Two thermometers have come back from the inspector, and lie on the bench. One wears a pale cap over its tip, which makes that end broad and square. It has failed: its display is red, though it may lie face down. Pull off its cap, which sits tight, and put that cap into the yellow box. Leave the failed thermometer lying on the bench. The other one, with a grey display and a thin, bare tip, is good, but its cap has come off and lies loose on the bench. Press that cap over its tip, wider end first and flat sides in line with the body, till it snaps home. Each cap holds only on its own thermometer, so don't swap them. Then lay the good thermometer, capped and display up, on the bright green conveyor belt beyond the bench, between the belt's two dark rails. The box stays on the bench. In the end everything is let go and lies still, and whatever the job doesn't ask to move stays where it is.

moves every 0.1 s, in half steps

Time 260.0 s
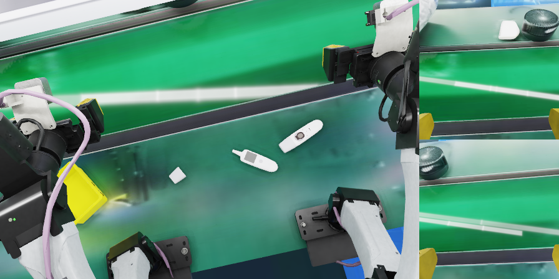C574 R552644333481556581598504520095 L420643306485556581598498520094

R499522494496504501500 L522512500
R496542487489510504500 L545522499500504500500
R496554485483516507490 L567534497500510500493
R496548487480522509490 L567532497500510502493
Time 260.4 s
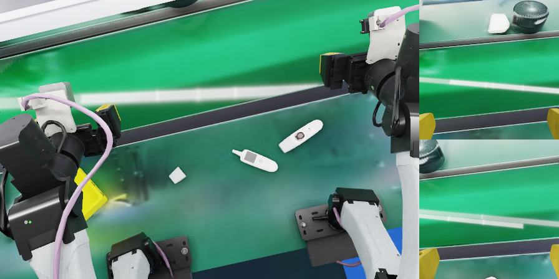C574 R551649331483560578598506517091 L427648305489558581599499514092

R500538490478524511494 L559528499502510502495
R502540488476528510493 L559528501502512502493
R504546488474528512493 L560530504502514502493
R504544486474528510500 L560526504502516502500
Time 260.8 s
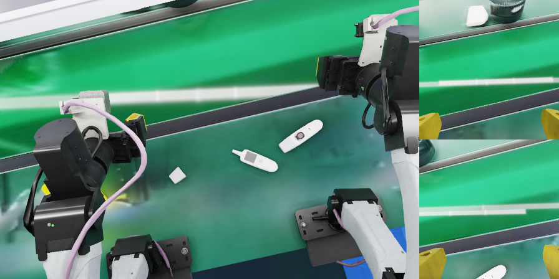C574 R550655330488568572599512505080 L441655304499560580600500500082

R504544486474528510494 L562526504502516502493
R503546484472528510494 L564528504502518502493
R502544486472528510500 L562528504502518502500
R503544484472528510493 L562528504502518500493
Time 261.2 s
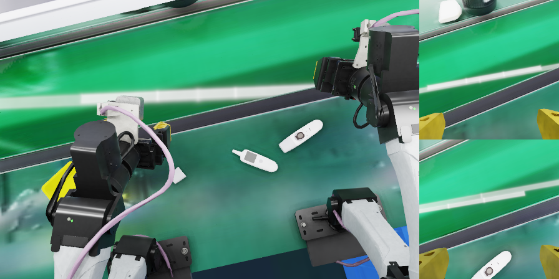C574 R550661328493577563598516492073 L453661303510563577599502486074

R503542484472530510493 L564526506504518501493
R503538484476528510500 L566524507504518501500
R501536484476528510494 L568526507502518500493
R501538484474528510494 L569526509502518500493
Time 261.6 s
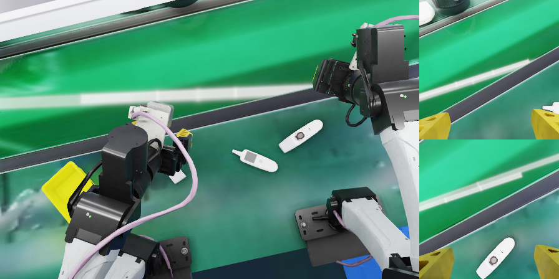C574 R549666326496583555596519479066 L463666302519563575596503474066

R499538484474526510500 L565530510502516500500
R501538484474526510493 L567532509500518500493
R499536484474528508493 L571530509502518498493
R499536484474526508500 L571528509502518498500
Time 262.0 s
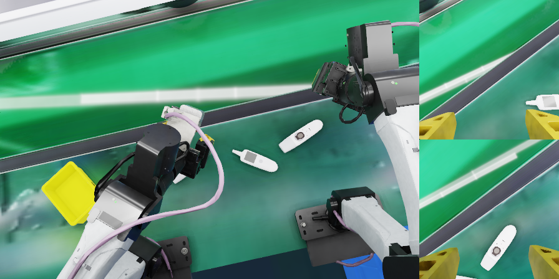C574 R549673325497590543591520463057 L477674302528567568591504459057

R497538481474526508500 L574526508503520496500
R499538482474526508500 L576526508503520496500
R499536482474526508500 L574526508503520496500
R497540479472526510500 L578528506501522496500
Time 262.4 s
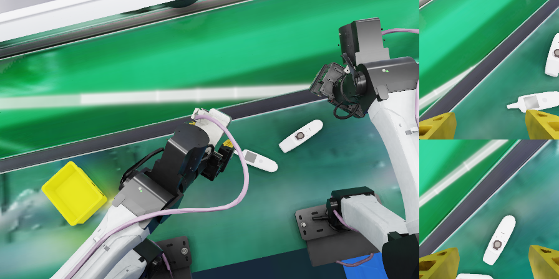C574 R549678324498594534586519452057 L487679302534569564586504449057

R495542479470526511500 L580530507501524496500
R494540477472524512500 L580528505501524496500
R492542476470524511500 L585528503501526496500
R494542475469526513500 L587526502501530496500
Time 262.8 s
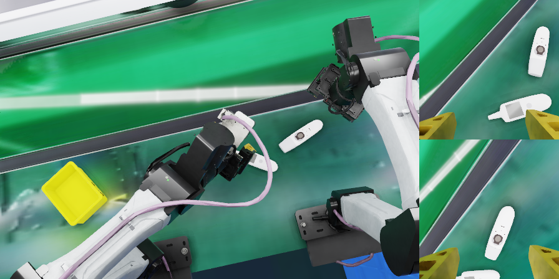C574 R548684322497598522578516440057 L499687301541572556579503438057

R496544475470526511500 L585524503501530496500
R496544475468526513500 L588520504503530494500
R496546473468526513500 L594514507505532493500
R496544473468526513500 L594508507506530491500
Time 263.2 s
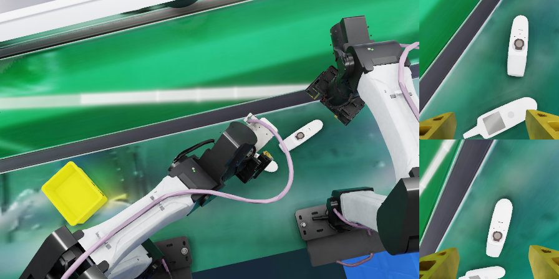C574 R548690321494599510570511429057 L510696300546576547569502428057

R496542475470524511500 L582514509506528491500
R496538477472522510500 L570516507506524491500
R497534479474520510500 L558518507506520491500
R497530479476518508500 L552514506506518491500
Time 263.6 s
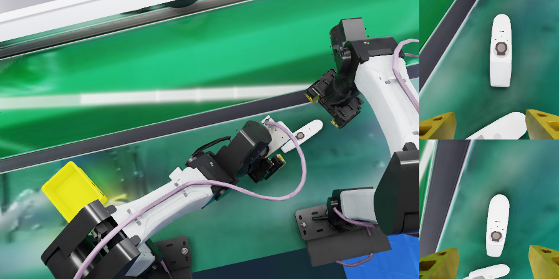C574 R547695321491600500562506422057 L517703300550576541562501422057

R497524481481516507500 L545506507506516491500
R497526483483512505500 L535504508506512491500
R499526484485510506500 L527504506505510493500
R501526484487510506500 L524504504505508493500
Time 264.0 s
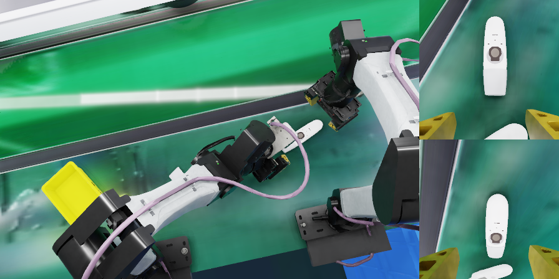C574 R547698320489599496559504419057 L520705301553575540559501420057

R500526486487508504500 L518510503505508495500
R498524486487508504500 L514514500503506496500
R498524488487506504500 L511520496500506498500
R498522486489506504500 L507520495500506498500
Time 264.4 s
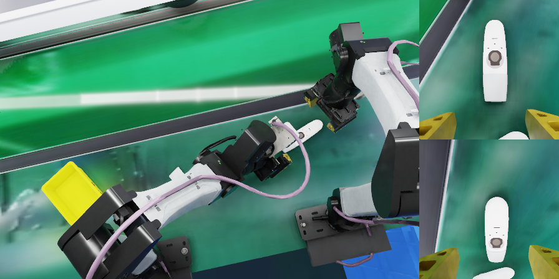C574 R547701320487599494557502418057 L522707302554574540559501419057

R500516486489506502500 L507514495500506498500
R501510484491504503500 L507510495500506498500
R500508486491504503500 L507506495
R501508484489504502500 L505506495
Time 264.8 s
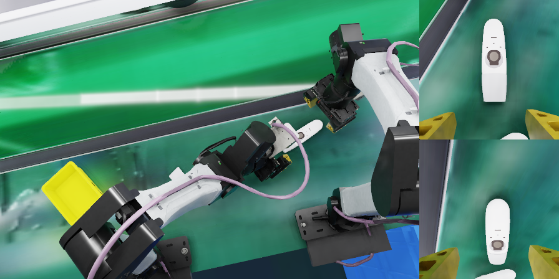C574 R547702320487599494556503417057 L522707302555573540558501419057

R501506484489504502500 L505508495
R501506484490504500500 L505508495
R501504484492502501500 L505508497
R500502488 L503504496
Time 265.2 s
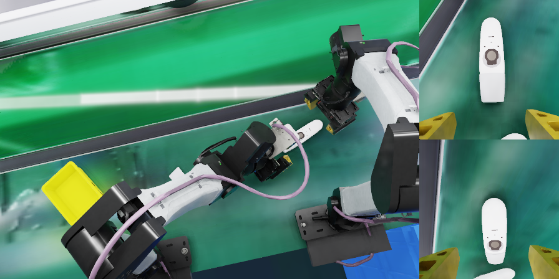C574 R547703319486599492555501416057 L522708301556573539557500418057

R499500492
hold
hold
hold
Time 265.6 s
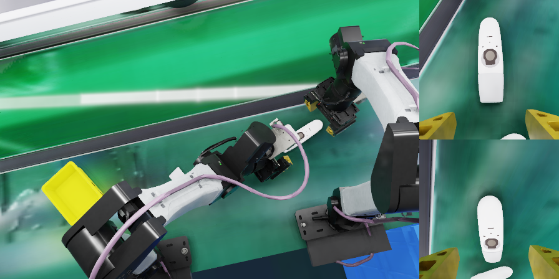C574 R547703318486599490555499416057 L522708301556573539557500418057

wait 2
R494522499 L507518505
R486544496 L517536511
R481564495 L524550516500502500500
R477570502506498501500 L529548519
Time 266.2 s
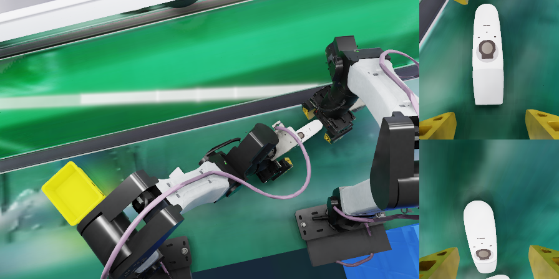C574 R546709315486598486554495416057 L524716301555575537556500417057

R479558515510496502500 L533528523505502497500
R483546520512498502500 L538510526507500493500
R488534524512498500500 L534498528507500493500
R489526520512498500500 L524502524505498497500
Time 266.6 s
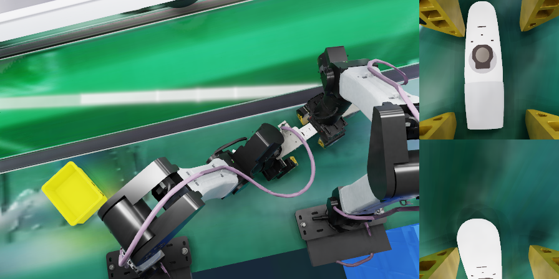C574 R545717315486598487554496416057 L528719303557573537555500416057

R491516517510498502500 L516502517
R494508513508498501500 L508502511
R494504511506498501500 L505502509
R494504511506498501500 L503502509
R494504513506498501500 L503502509
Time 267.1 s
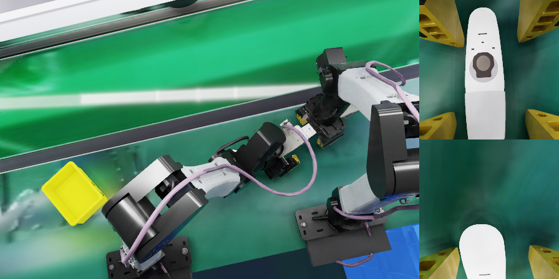C574 R544718315486598488554497416057 L529719304557573538555500416057

R494504511506498501500 L503504509
R494506511506498501488 L501504506500498502488
R494506509506498501488 L499504504500498502488
R497506506504498499487 L498506502500498502487
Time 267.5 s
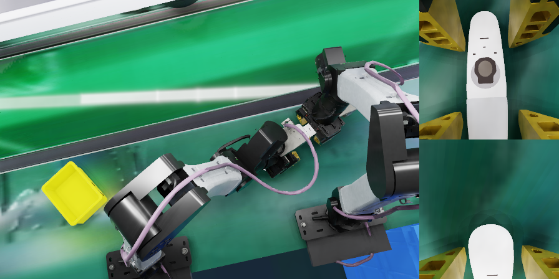C574 R544718316485598490555500416045 L530719305557572538555501416046

R500506500500500498493 L498506500498498502493
R500506498498500498490 L498506500498498502490
R503506494498500498494 L496506499498498502493
R503506494498500498488 L496508497498500502488
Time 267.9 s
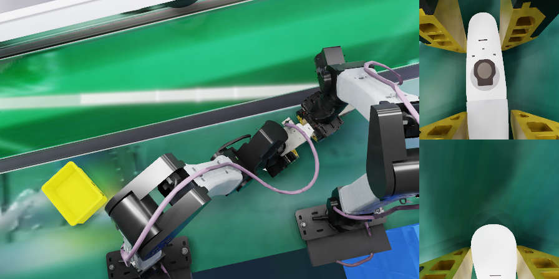C574 R543718317485598491555501416034 L530719306557572538555501416033

R503508492498498498491 L496508497498500502491
R503508494498498498469 L496508497498500502471
R503508494498498498470 L497508495498500502474
R503508494498500498470 L497508495498500502476
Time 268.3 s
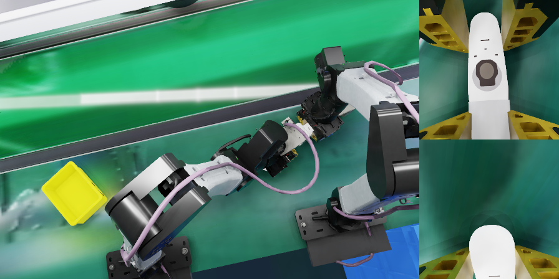C574 R543718317485598491555501416031 L530719306557572539556501417025

R503508494 L497508495498500502476
R503486492496500499490 L495486495498502502476
R503464492494500499490 L495464495495504503490
R491450491483508503490 L483444495485510508490
R482438487472514508490 L469426493474518510490
R462442486466520513490 L450426494466524511490
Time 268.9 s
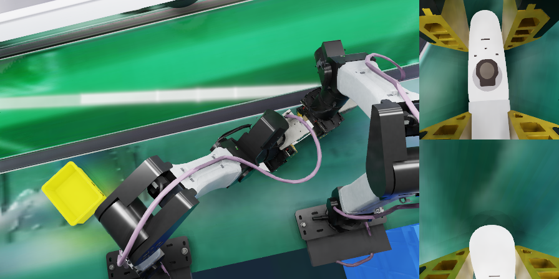C574 R542714317484598487553498415031 L529715306555576534554498416025

R449454476459524516490 L437436488462528512490
R443466464453526515490 L431448477459532514490
R440466458449528514490 L429448474459532514490
R438464458449528514490 L429448474462532512490
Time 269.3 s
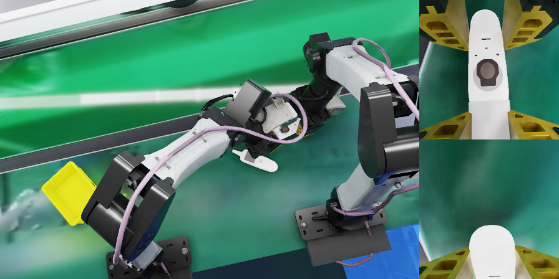C574 R533711317473592474544488411031 L519709308551585511547484413025

R438464460449528512490 L430448479462534510490
R447466465458524507490 L441456478469530505490
R454466468465518504490 L449458480475524502490
R476470474473512502490 L463462476486518498490
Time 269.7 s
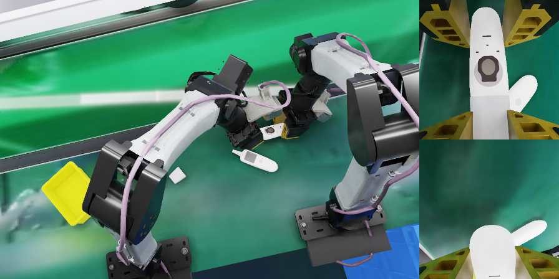C574 R523709314464585461536474410031 L507703307544589489539470413025

R491472480482508501490 L477468480493514495490
R504478486486506502490 L481470481497510493490
R509482491490504500490 L480466485501508492490
R513484492490504500490 L474462486504506490490
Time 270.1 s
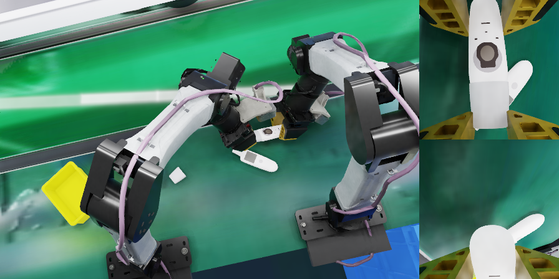C574 R522709313463583459534471411031 L504703305543589485536468413025

R517484495492502501490 L468458485504506490490
R521486495492502499490 L460456481503504492490
R527488496492500497490 L455456479503504494490
R531492497493498493490 L459460477
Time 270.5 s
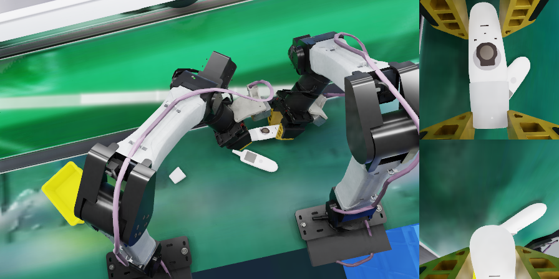C574 R520707312457580458534471411031 L502701305547587486534468412025

R537496498496498489490 L457458475
R541500498496498485490 L455458475
R543502499497496483490 L454458472
R547504499499496482490 L452458472
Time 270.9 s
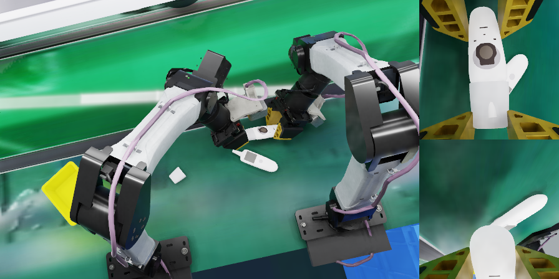C574 R519706312453577457534471411031 L501699305548587486532468411025

R549506500499496480490 L452458472
R553510500500494478490 L450456470497498506490
R554510503502494476490 L450454470497498506490
R535500497498496486490 L471460479
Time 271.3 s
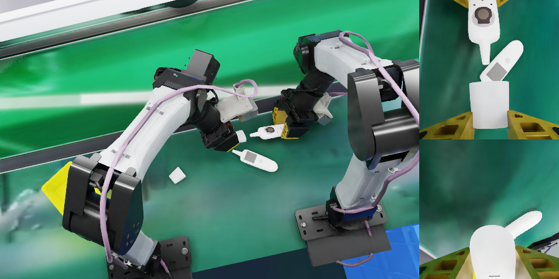C574 R524708313460582458533470411031 L495696303546588484535466413025

R515492494497496493490 L486470486
R503488492 L491474492507504497490
R499488494 L494474497507502497490
R497490495 L494474499509502495490
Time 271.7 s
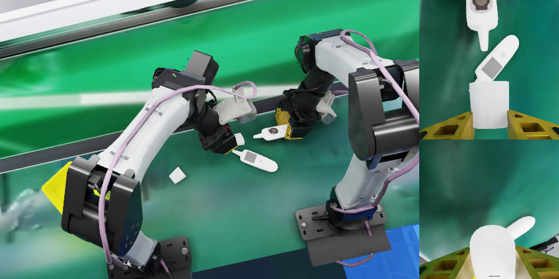C574 R526708312464582456534468412031 L494696302545588482534465413025

R496494497 L496474499509502495490
R496496501 L496476501509502495490
R496496501 L498484500505502497490
R496498501 L500494498
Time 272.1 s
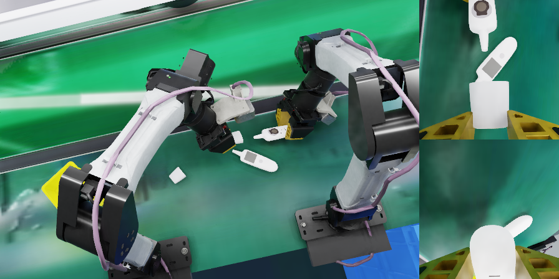C574 R526708312464582455534467412031 L493692302546588486533468411025

R496498501
R496498501
R496498501
hold
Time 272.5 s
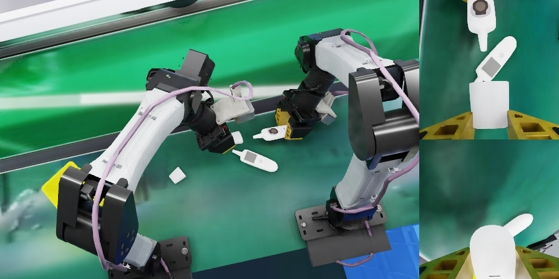C574 R526707312463582455534467412031 L493692302546588485533468411025

hold
hold
hold
R515502505507496497490 L485502495
R529506509513492496490 L465502488
